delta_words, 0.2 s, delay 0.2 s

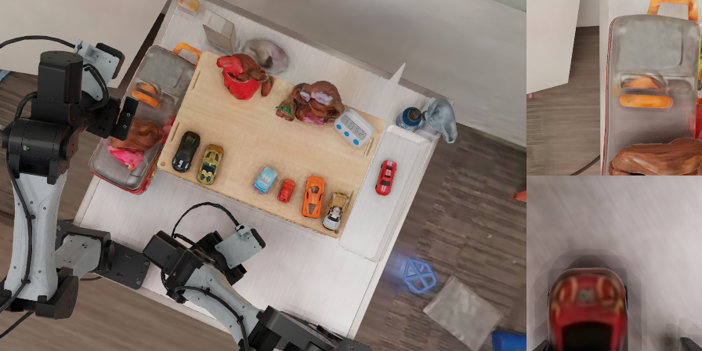R -72 1548 -64, 26 95 17, 60 -2 -80, 49. L -256 1254 206, 19 89 42, 92 -1 -39, 98. Camera 1567, 0 100 6, 100 0 0

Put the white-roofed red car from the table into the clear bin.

R left 4 away 8 cw 1 open 1 L right 0 open 1
